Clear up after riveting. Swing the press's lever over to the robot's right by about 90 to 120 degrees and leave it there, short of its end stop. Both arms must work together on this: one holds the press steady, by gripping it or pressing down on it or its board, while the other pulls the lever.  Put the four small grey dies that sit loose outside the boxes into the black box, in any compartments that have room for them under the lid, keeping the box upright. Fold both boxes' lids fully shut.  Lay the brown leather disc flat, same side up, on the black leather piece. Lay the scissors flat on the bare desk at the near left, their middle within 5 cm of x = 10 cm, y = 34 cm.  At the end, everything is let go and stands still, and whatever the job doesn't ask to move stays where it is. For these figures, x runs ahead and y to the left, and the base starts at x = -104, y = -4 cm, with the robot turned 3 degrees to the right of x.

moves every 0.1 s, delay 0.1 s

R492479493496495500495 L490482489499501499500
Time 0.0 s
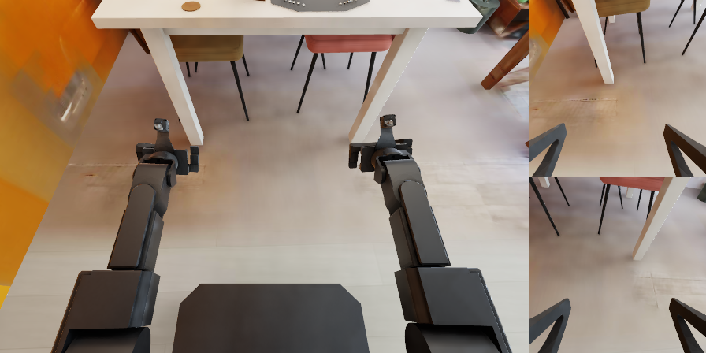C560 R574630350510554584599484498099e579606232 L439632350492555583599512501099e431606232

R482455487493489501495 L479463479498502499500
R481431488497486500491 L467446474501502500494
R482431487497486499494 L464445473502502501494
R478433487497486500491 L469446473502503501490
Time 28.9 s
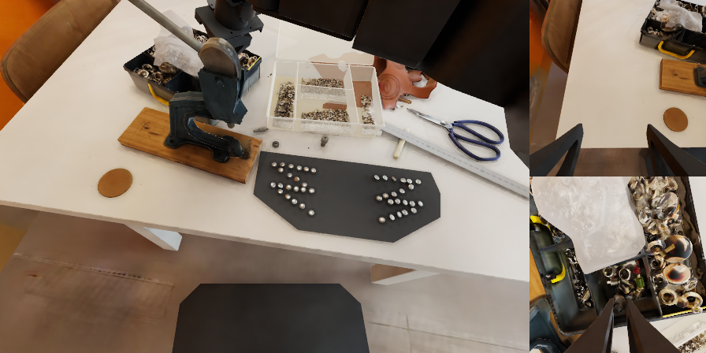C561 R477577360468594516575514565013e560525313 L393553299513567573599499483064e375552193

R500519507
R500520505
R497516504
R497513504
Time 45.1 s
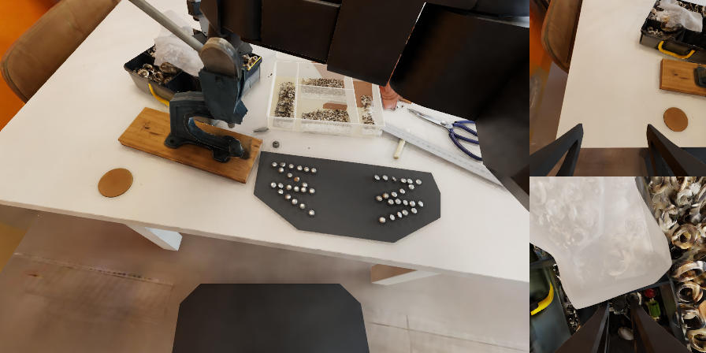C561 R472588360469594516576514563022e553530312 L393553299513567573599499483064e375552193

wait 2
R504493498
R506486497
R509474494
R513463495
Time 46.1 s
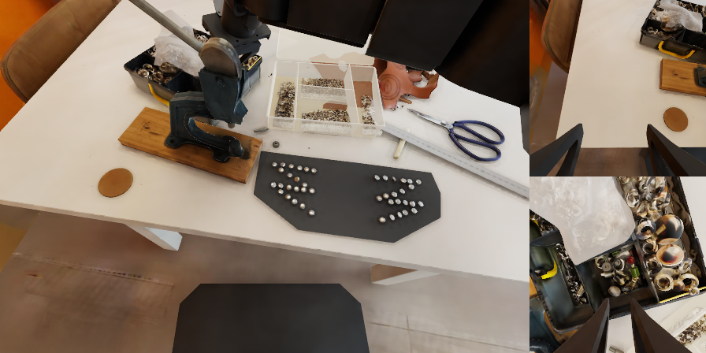C561 R483577356471594520580512559021e565525312 L393553299513567573599499483064e375552193

R525489474504503504500
R527493472504503503500
R516496480502500502500
R513498477502500503500
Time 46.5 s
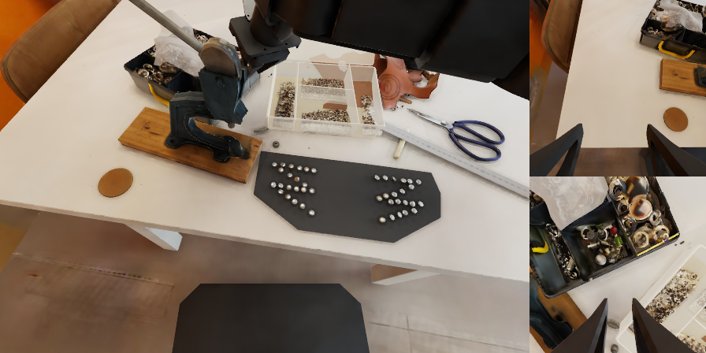C561 R494574348471592527584511553024e579526309 L393553299513567573599499483064e375552193

R517499474504505503500
R522502465504504503500
R514501476502500503500e520514491
R509503474502500503506e514516492
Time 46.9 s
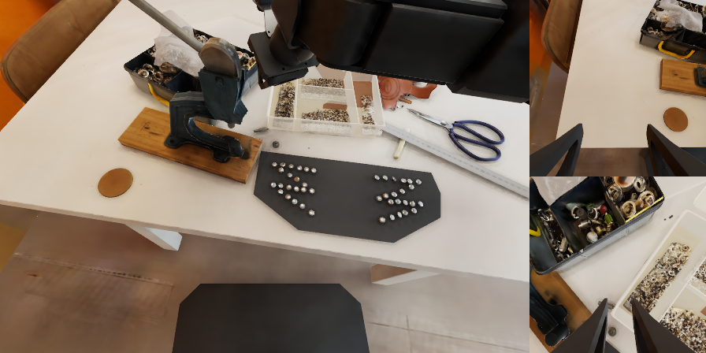C561 R501575340471590533587511548024e586529307 L393553299513567573599499483064e375552193

R511505471503505503506
R512507460503503503500
R508504473
R507507471501500502500
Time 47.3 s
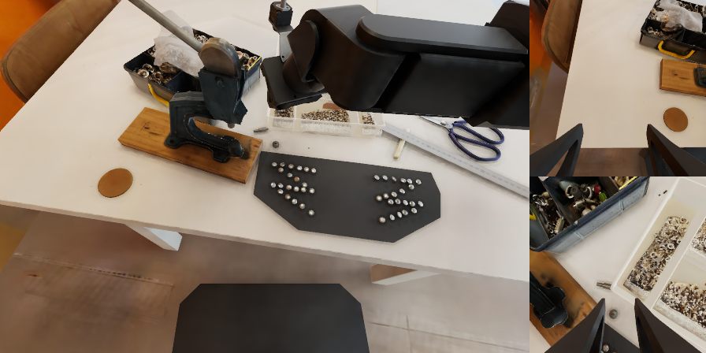C561 R505578330471587539590511542029e590535304 L393553299513567573599499483064e375552193

R509507472503504502500
R508511465502502502500
R506509470501501502500
R502509484
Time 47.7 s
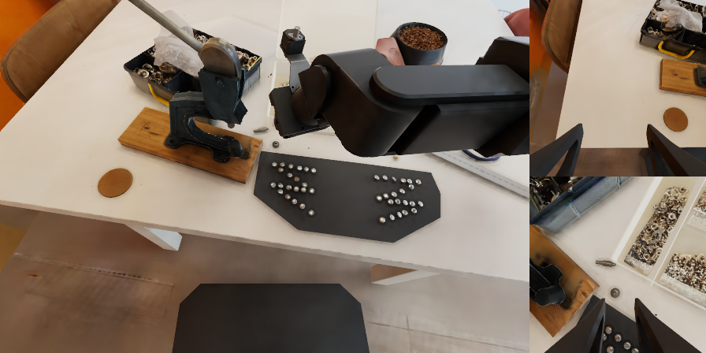C561 R509582321472585544592511537029e591540303 L393553299513567573599499483064e375552193

R499510495
R500512500500501500500e500518494
R500510501e500517495
R501510499
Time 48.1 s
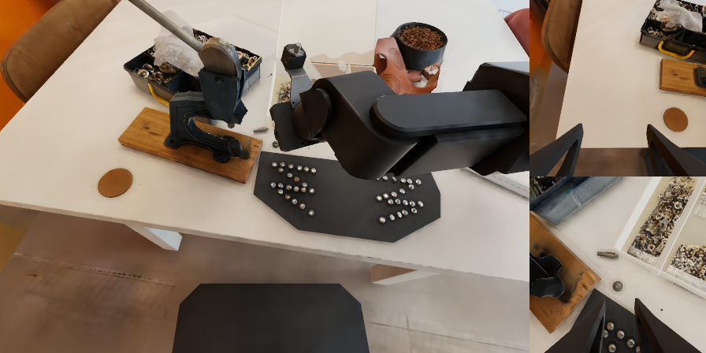C561 R508585319471584546592511537029e590544302 L393553299513567573599499483064e375552193

R500504501
R499504502501501501500
R499507501
R499506500
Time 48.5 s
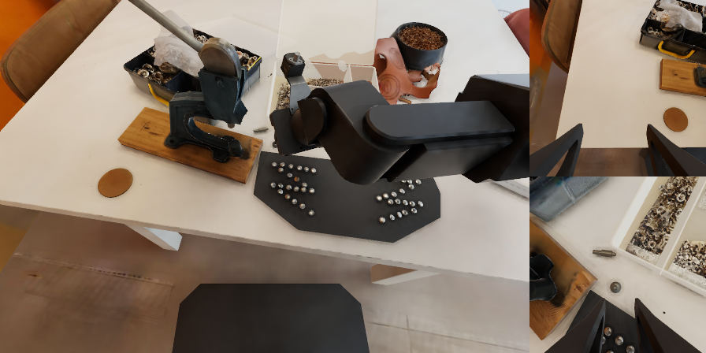C561 R508588319472584546592511536029e590547301 L393553299513567573599499483064e375552193

R499503501
R499502502
R499502501
Re500507497
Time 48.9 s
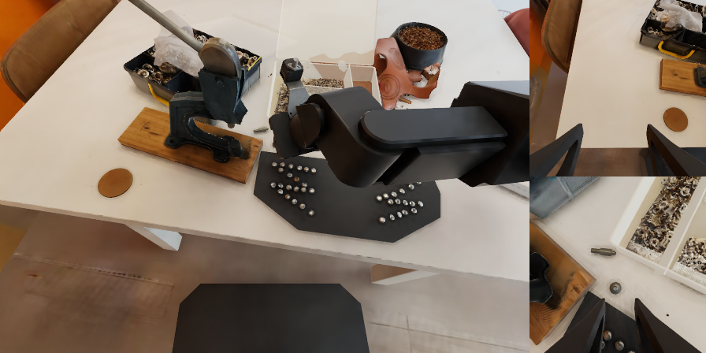C561 R508590319472584546593512536029e590549300 L393553299513567573599499483064e375552193

hold
hold
R499498500
R499497501
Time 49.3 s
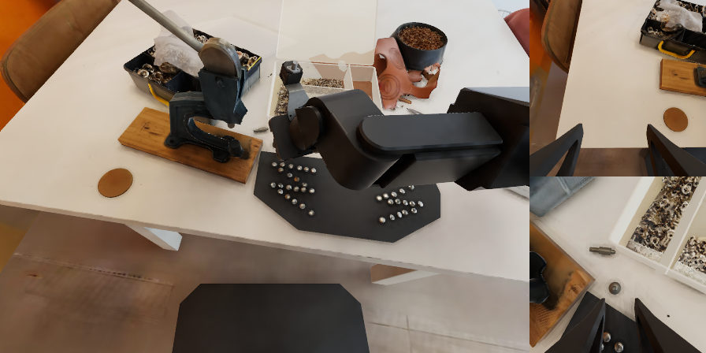C561 R508590319472584546593511536029e590551300 L393553299513567573599499483064e375552193

R499498500
R500498501
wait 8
R497505501
R494509503
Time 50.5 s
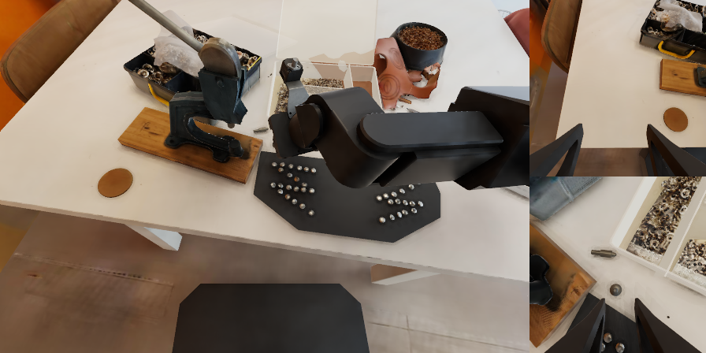C561 R508590320471584546592512536029e590551300 L393553299513567573599499483064e375552193

R494511503
R494509504
R496507504
R497506504
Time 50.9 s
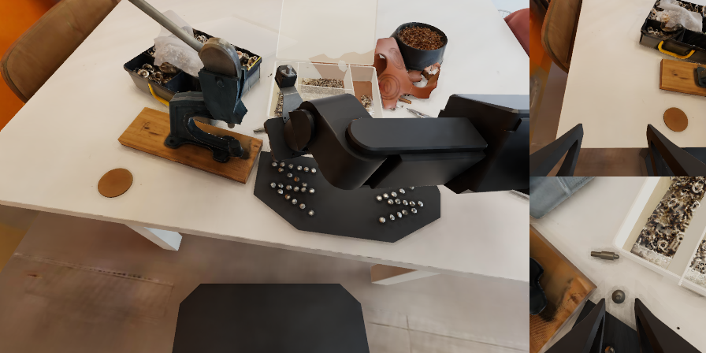C561 R506594321471584546592512536029e589554299 L393553299513567573599499483064e375552193

R498506502e499511495
R499506502e500512495
R499508499
R499508499
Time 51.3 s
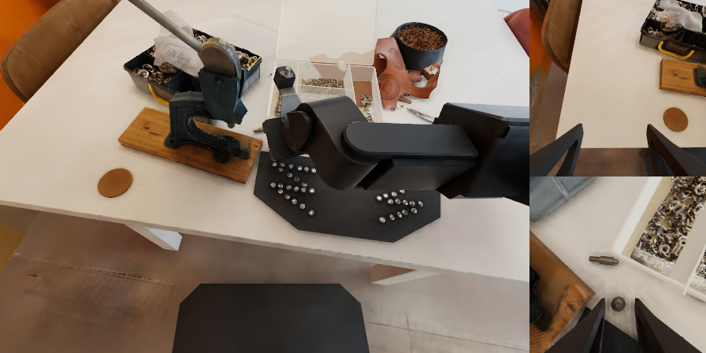C561 R506595322471583547593512536030e589557298 L393553299513567573599499483064e375552193

R500509498
R500509498
R500510497499500499494
R501510497499500499494
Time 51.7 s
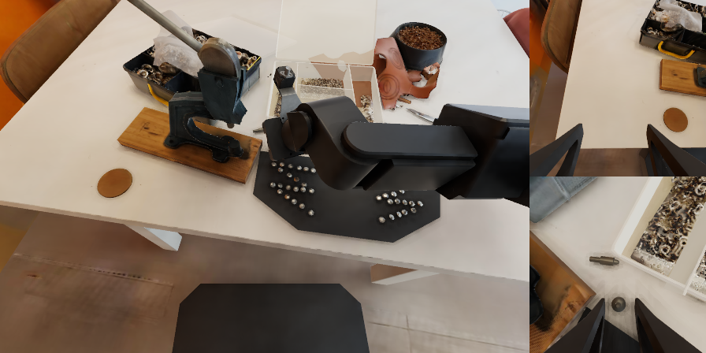C561 R505595322470583547592513536029e589557297 L393553299513567573599499483064e375552193

R501510497498500499487
R500509496498500499487
R500508497498500499488
R500508495498499498492e498505498
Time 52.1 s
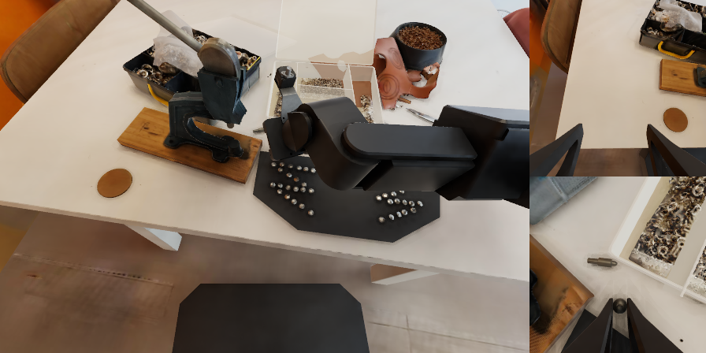C561 R505595323470583548593513536014e589558297 L393553299513567573599499483064e375552193

R501506496499500499492
R501507496499500499495
R501507497
R500503497
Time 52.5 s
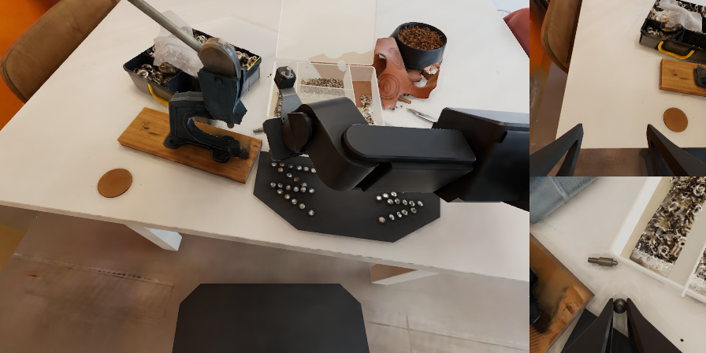C561 R506595322470583548592513536013e589558297 L393553299513567573599499483064e375552193

R500500497
R501490495
R502481494
R502470492
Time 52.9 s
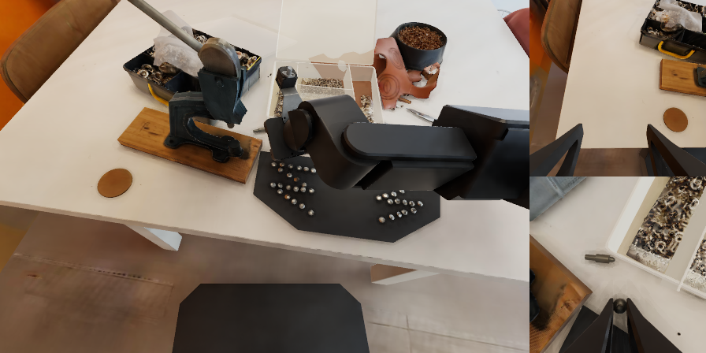C561 R507594321472585545593512534013e589556298 L393553299513567573599499483064e375552193

R503462492
R500473494502497501490
R498489497502498501490
R500499497
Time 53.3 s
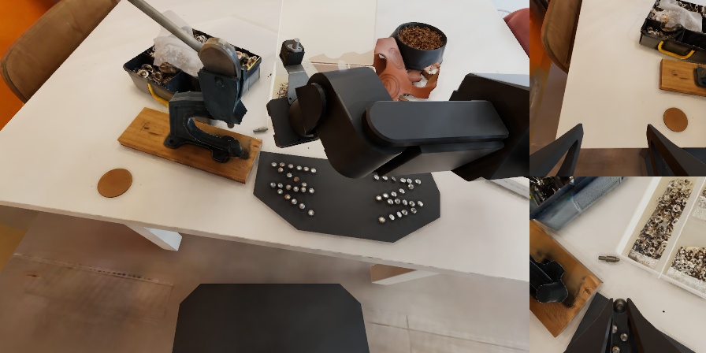C561 R507583320471584547593512535013e589548301 L393553299513567573599499483064e375552193

R500500497
R499500497
R499500497
R500500497
R500500497
R500500497
R500500497
R500500497
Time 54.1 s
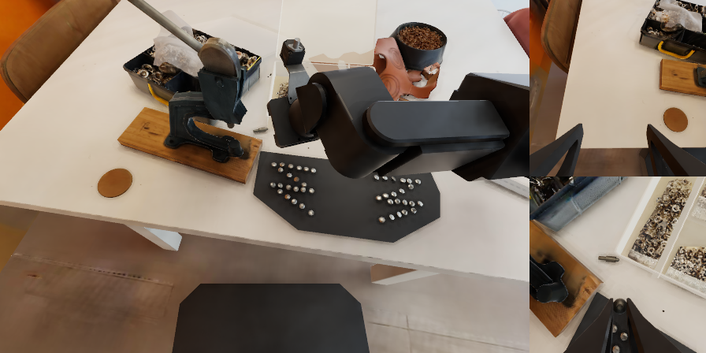C561 R507583320471584547593512535013e589548301 L393553299513567573599499483064e375552193

R499501498
hold
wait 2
R499496506499498499490
R498491512498497498490
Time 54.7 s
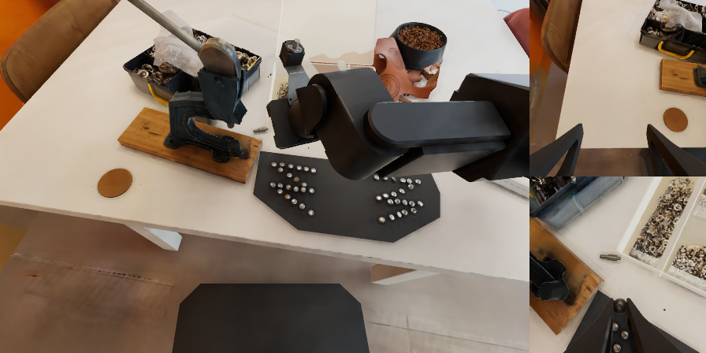C561 R507583319470584546592512537013e589548301 L393553299513567573599499483064e375552193

R498481526498497499490
R498472538499497499490
R499465550498497498490
R497464556496495497490
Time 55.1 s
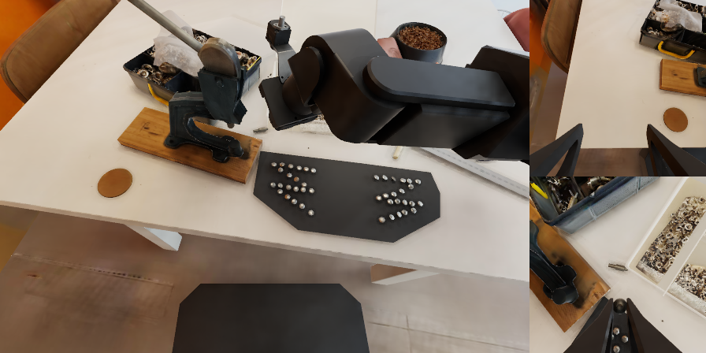C561 R504578325468588536587512547013e589543303 L393553299513567573599499483064e375552193

R492470556498498498490
R487481548498499499490e484469512
R480490536495495499490e478471512
R492491529499499497490
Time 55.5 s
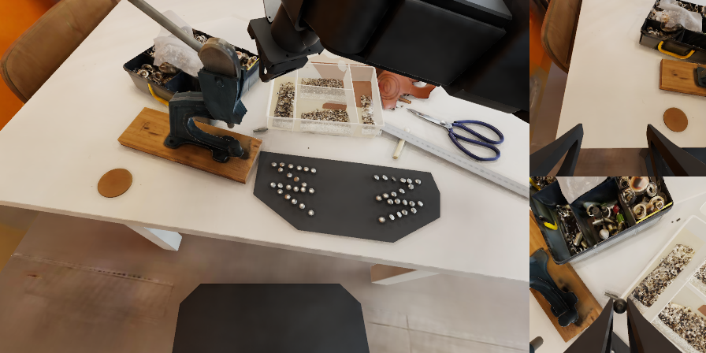C561 R499569341467590527582513555013e587533306 L393553299513567573599499483064e375552193

R489498526498500498490
R479505524497496498490
R471509527496496498490
R482503521e475485507
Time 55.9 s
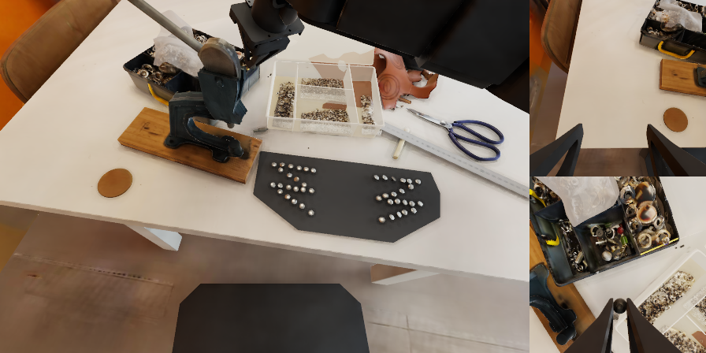C561 R491570350468592522579513561013e578528309 L393553299513567573599499483064e375552193

R486506521498501498490e477486506
R485511523499498497490
R478516524497499498490
R484520515
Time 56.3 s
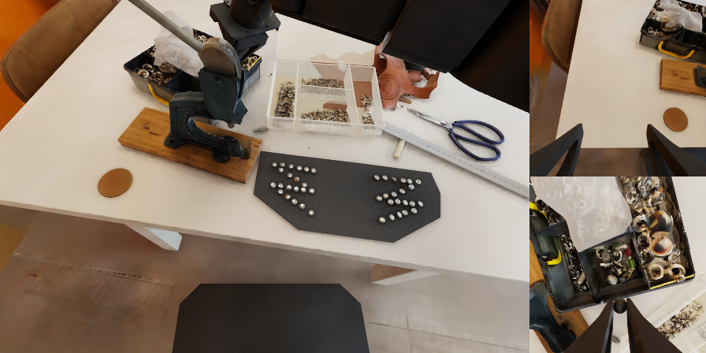C561 R483574356469593518575513564013e568526312 L393553299513567573599499483064e375552193

R493521511
R499520506
R499518505
R497512505
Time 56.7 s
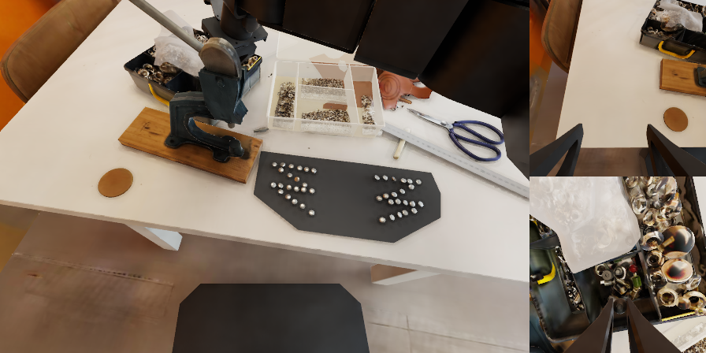C561 R480581359469594516576514564013e561529312 L393553299513567573599499483064e375552193

R495510503
R497510503
R499508503
R499507503
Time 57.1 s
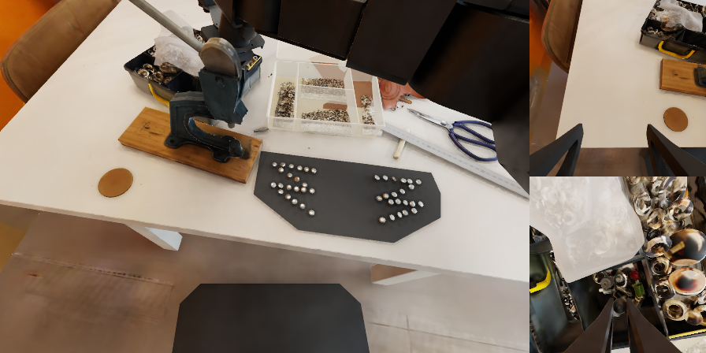C561 R478584360469594516576515563013e559530312 L393553299513567573599499483064e375552193

R498507503
R497508503
R498508502
R500505503
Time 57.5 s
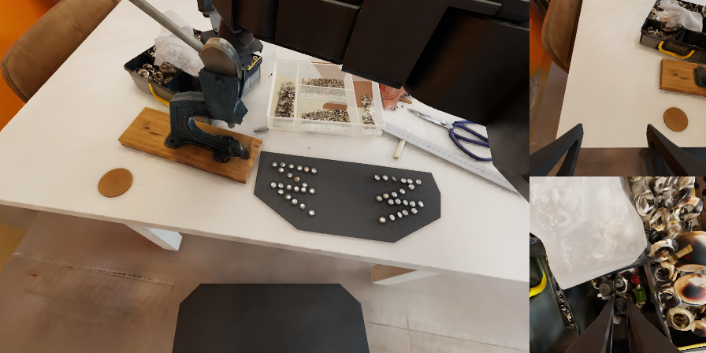C561 R477587360469594516576515563013e558531312 L393553299513567573599499483064e375552193

R501502503
R500501503501500499514
R500501502501500499508
R500501502501500500506
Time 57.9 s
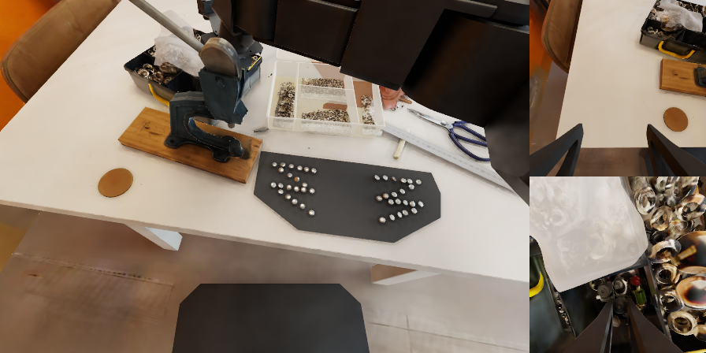C561 R477588360469594516576514564018e558532312 L393553299513567573599499483064e375552193

R500500502
Re498496501
hold
R501499501
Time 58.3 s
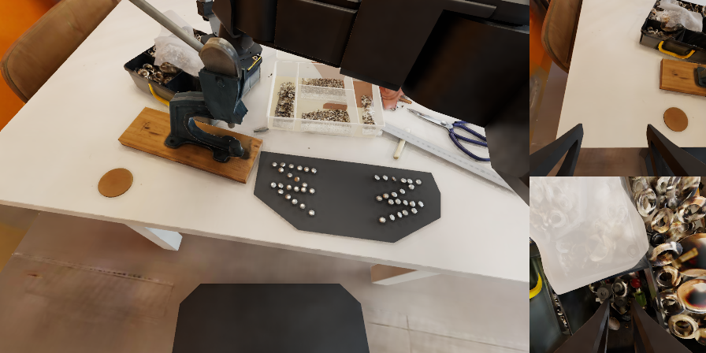C561 R477588361469594517576514564021e558532312 L393553299513567573599499483064e375552193

R501498502
R501497502
R501497503
R500497502
R501497503
R501497502
R501497502
R500497502
R500497503
R501497503
R501497502
R501497502
R503490501
R506483500
R508469497
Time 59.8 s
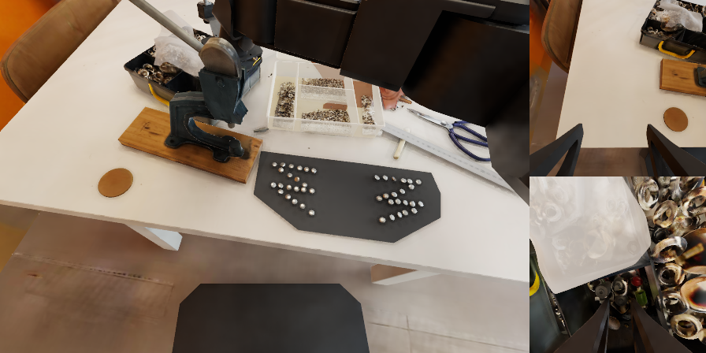C561 R478588360470594516576513564021e558531312 L393553299513567573599499483064e375552193

R512461497
R512463494501495500500
R510471489499489499500
R509482488498485497500
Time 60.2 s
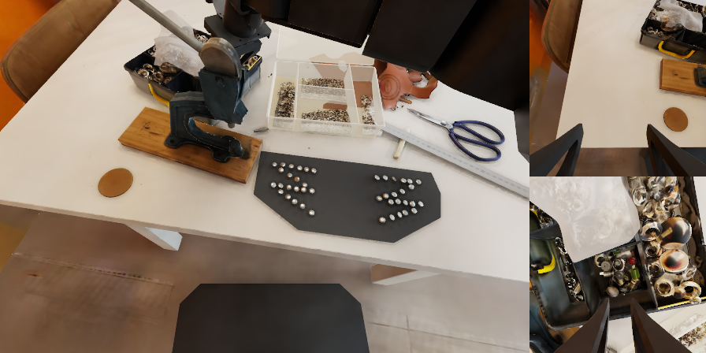C561 R482578357471595513573513568021e564525312 L393553299513567573599499483064e375552193

R509486490499484496500
R510489491499485496500
R511492490498484496500e505477499
R512495490498484496505e503475499
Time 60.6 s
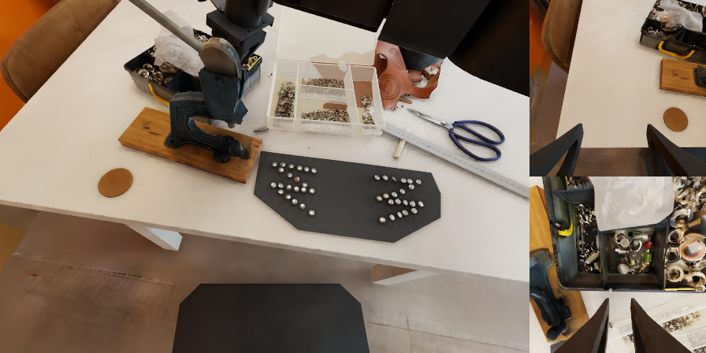C561 R484574350473596502554513583021e566521312 L393553299513567573599499483064e375552193

R515494495500485494505
R512497492498486495505
R511502492498486495500
R511503493498485495500e494481499
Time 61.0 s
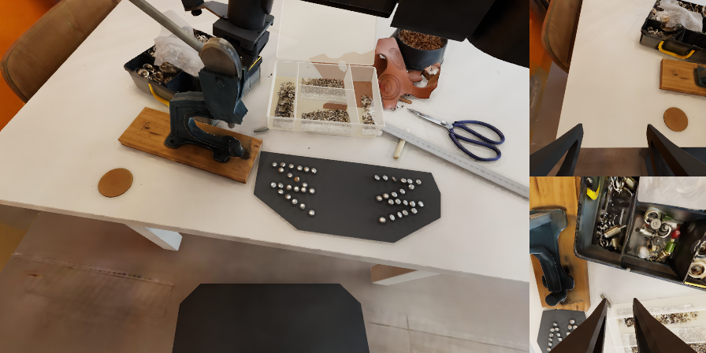C561 R488574343481598493531513594026e567515312 L393553299513567573599499483064e375552193

R511503494498486496500e492477499
R514503498500486493500
R508504494498485495500
R506508492498485495505
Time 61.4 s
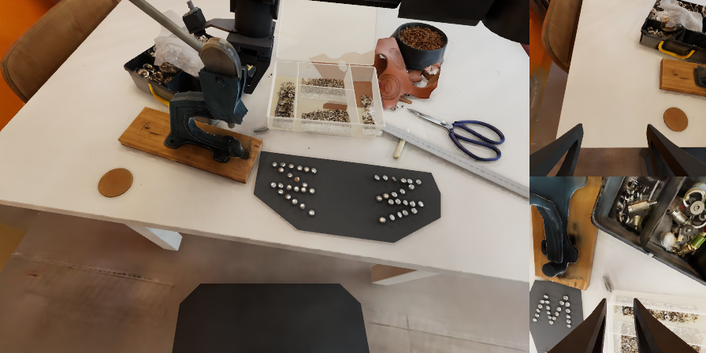C561 R493576339491598486508515599027e565510312 L393553299513567573599499483064e375552193

R505508491498485496506e484486500
R506511491497485496505e480485500
R510509497500484492500
R502506500500492497500
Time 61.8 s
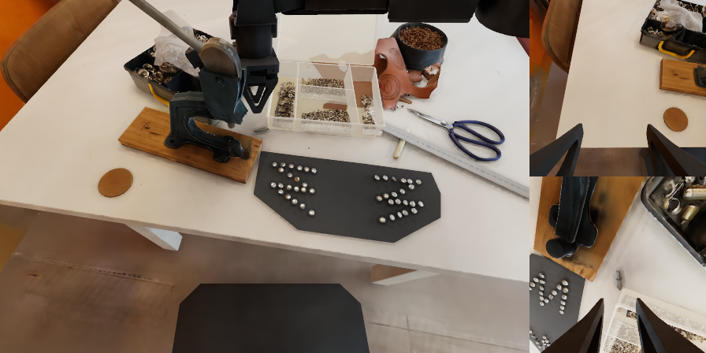C561 R496582333502598479483521596032e560508312 L393553299513567573599499483064e375552193

R500511500
R501511500e490490499
R503512498e489488499
R505504502502499497500
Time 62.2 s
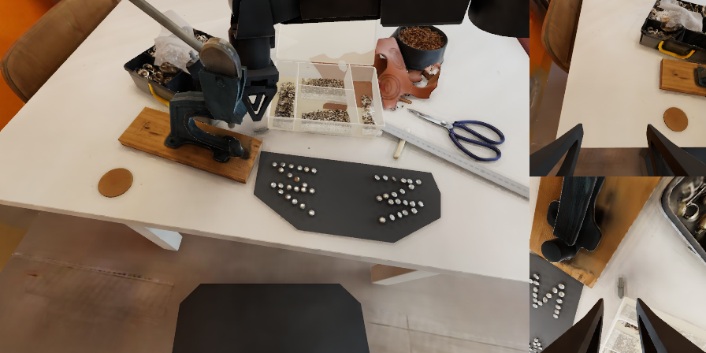C561 R496587331503598478480522596033e557508312 L393553299513567573599499483064e375552193

R498497503
R498501501
R499503500
R500503500
